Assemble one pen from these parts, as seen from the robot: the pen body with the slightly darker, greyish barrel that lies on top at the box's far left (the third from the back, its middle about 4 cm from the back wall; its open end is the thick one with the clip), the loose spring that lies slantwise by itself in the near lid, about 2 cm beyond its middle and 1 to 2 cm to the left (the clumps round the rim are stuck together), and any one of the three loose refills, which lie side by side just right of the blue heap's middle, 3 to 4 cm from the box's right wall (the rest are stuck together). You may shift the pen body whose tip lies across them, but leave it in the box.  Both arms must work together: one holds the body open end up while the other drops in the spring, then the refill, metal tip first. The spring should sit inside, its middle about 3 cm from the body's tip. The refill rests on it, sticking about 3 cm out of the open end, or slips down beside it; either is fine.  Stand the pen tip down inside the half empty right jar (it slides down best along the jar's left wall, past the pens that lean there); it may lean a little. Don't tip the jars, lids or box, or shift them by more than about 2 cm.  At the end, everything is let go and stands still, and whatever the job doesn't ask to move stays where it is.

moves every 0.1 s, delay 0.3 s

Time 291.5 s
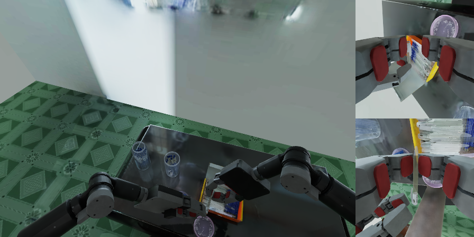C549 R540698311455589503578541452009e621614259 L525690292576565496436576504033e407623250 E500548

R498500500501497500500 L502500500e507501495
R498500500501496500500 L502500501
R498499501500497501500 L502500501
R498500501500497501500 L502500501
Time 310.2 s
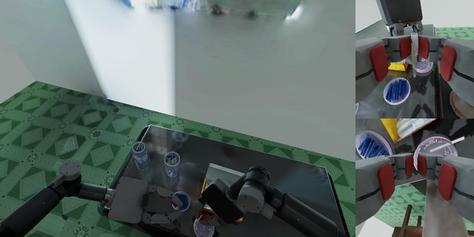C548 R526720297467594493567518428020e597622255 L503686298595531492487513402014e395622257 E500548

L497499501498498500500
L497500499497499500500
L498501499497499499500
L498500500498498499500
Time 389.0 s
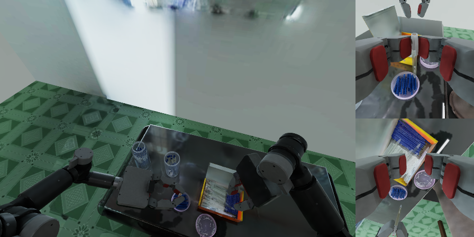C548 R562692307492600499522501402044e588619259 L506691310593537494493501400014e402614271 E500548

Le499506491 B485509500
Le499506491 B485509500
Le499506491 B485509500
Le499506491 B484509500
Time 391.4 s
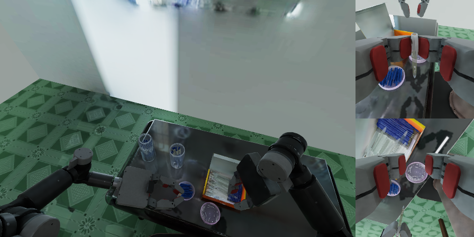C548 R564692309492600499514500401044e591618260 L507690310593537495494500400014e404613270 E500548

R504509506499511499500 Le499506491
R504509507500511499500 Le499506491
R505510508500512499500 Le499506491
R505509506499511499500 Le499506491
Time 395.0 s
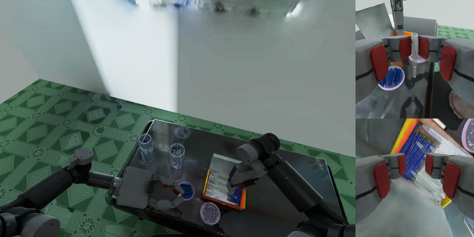C548 R575716327499600501402500480044e587613267 L507690309593537495494501400014e404613270 E500548

R502502501500512499500 Le499506491
R501501501500509500500 Le500506491
R500502501500510500500 Le499506491
R501502501500513500500 Le499506491
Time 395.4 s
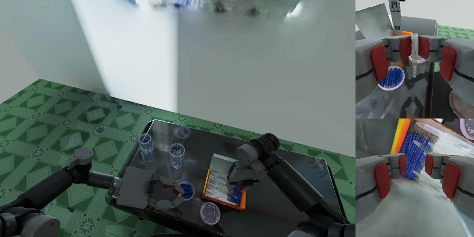C548 R576716327500600501400500498044e587612267 L507690309593537495494501400014e404613270 E500548

R499501501500509500500 Le499506491
R500502501499510500500e504499504 Le499506491
R500502501499513500500e505499504 Le499506491
R502502502500510500500 Le499506491
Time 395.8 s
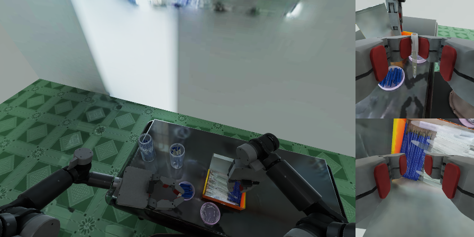C548 R576717328500600501401500513044e586612268 L507690309593537495494501400014e404613270 E500548

R500501500500504500500 Le499506491
Le499506491
Le499506491
Le499506491
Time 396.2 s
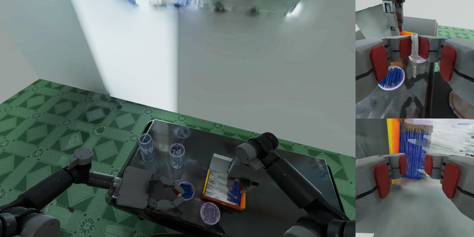C548 R576717328500600501404500527041e587611269 L507690309593537495494501400014e404613270 E500548

Le499506491
Le499506491
Le499506491
Le499506491
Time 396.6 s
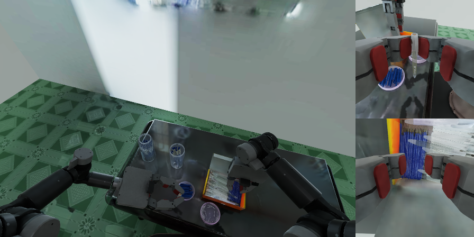C548 R576717328500600500404500527041e587611269 L507690309593537495494501400014e404613270 E500548

Le499506491
Le499506491
Le499506491
Le499506491
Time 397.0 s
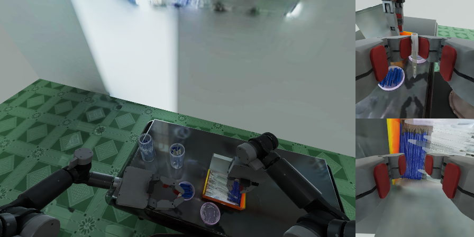C548 R576717328500600500404500527042e587611269 L507690309593537495494501400014e404613270 E500548

Le499506491
Le500506491
Le499506491
Le499506491
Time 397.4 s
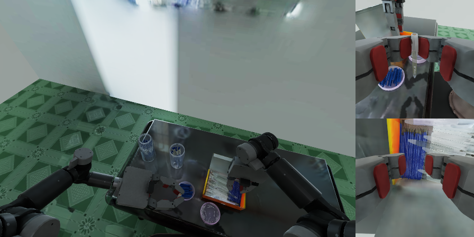C548 R576717328500600500404500527043e587611269 L507690309593537495494501400014e404613270 E500548

Le499506491
Le499506491
Le499506491
Le499506491
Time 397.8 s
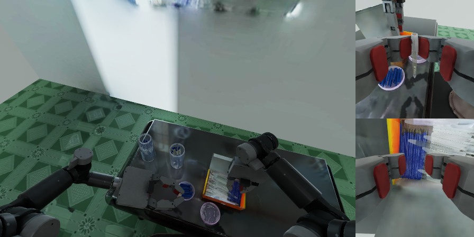C548 R576717328500600500404500527044e587611269 L507690309593537495494501400014e404613270 E500548

Le499506491
Le499506491
Le499506491
Le499506491
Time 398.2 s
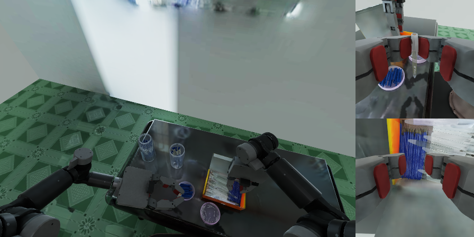C548 R576717328500600500404500527044e587611269 L507690309593537495494501400014e404613270 E500548

Le499506491
Le499506491
Le499506491
Le499506491
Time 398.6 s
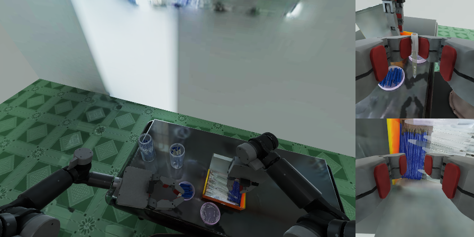C548 R576717328500600500404500527044e587611269 L507690309593537495494501400014e404613270 E500548

Le499506491
Le499506491
Le499506491
Le499506491
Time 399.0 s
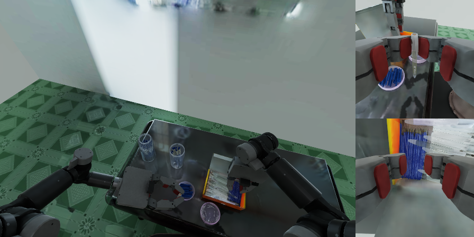C548 R576717328500600500404500527042e587611269 L507690309593537495494501400014e404613270 E500548

Le499506491
Le499506491
Le499506491
Le500506491
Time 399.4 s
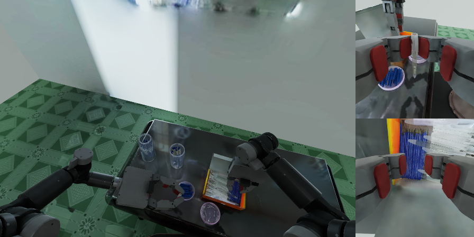C548 R576717328500600500404500527042e587611269 L507690309593537495494501400014e404613270 E500548

Le499506491
Le499506491
Le499506491
Le499506491
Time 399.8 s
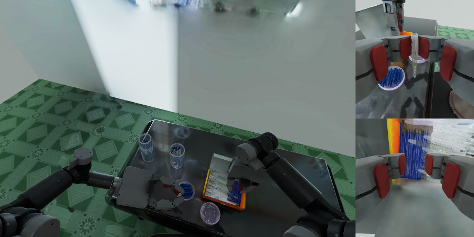C548 R576717328500600500404500527041e587611269 L507690310593537495494501400014e404613270 E500548

Le499506491
Le499506491
Le499506491
Le499506491
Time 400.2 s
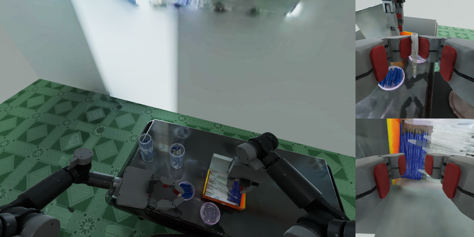C548 R576717328500600500404500527041e587611269 L507690309593537495494501400014e404613270 E500548

Le499506491
Le499506491
Le499506491
Le499506491
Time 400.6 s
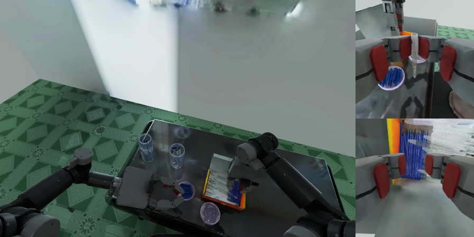C548 R576717328500600500404500527042e587611269 L507690309593537495494501400014e404613270 E500548

Le499506491
Le499506491
Le499506491
Le499506491
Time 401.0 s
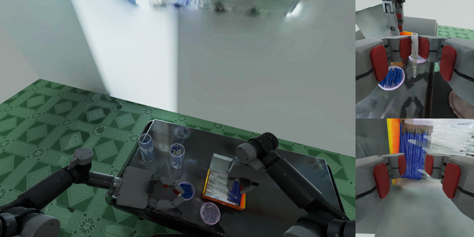C548 R576717328500600500404500527044e587611269 L507690309593537495494501400014e404613270 E500548

Le499506491
Le499506491
Le499506491
Le499506491
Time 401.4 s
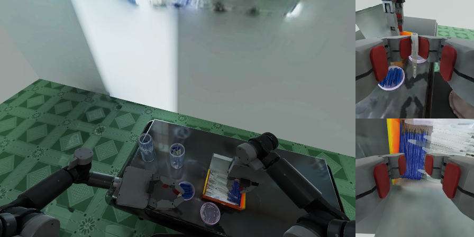C548 R576717328500600500404500527044e587611269 L507690309593537495494501400014e404613270 E500548

Le500506491
Le499506491
Le499506491
Le499506491
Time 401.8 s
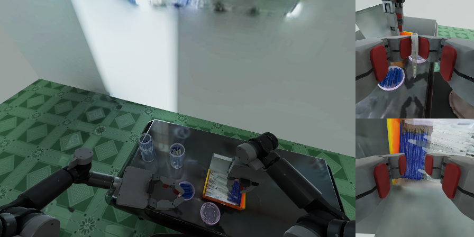C548 R576717328500600500404500527044e587611269 L507690310593537495494501400014e404613270 E500548

Le499506491
Le499506491
Le499506491
Le499506491
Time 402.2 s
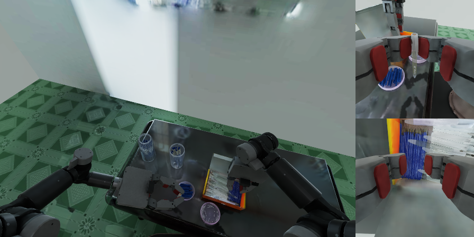C548 R576717328500600500404500527043e587611269 L507690309593537495494501400014e404613270 E500548

Le499506491
Le499506491
Le499506491
Le499506491
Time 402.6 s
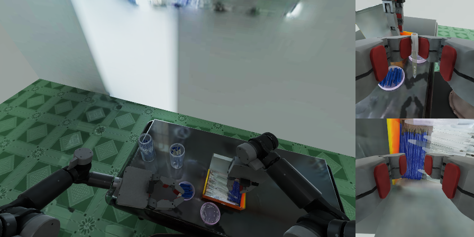C548 R576717328500600500404500527042e587611269 L507690309593537495494501400014e404613270 E500548

Le499506491
Le499506491
Le499506491
Le499506491
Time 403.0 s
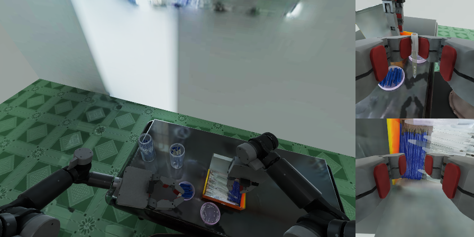C548 R576717328500600500404500527042e587611269 L507690309593537495494501400014e404613270 E500548

Le499506491
Le499506491
Le499506491
Le500506491
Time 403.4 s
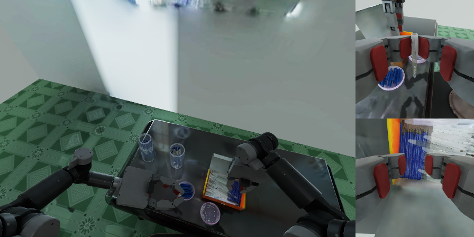C548 R576717328500600500404500527042e587611269 L507690309593537495494501400014e404613270 E500548

R500500500500481500500 Le500506491
R500500500500462500500 Le499506491
R502501501501458500500 Le499506491
R502501501501457500500 Le499506491
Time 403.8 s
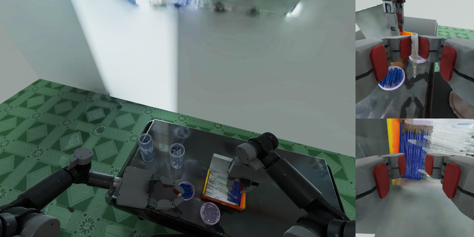C548 R576717328500600500401500515043e588611269 L507690310593537495494500400014e404613270 E500548

R501501500500457500500 Le499506491
R501500500500457500500 Le499506491
R501500500500459500500 Le499506491
R502500500500458500500 Le499506491
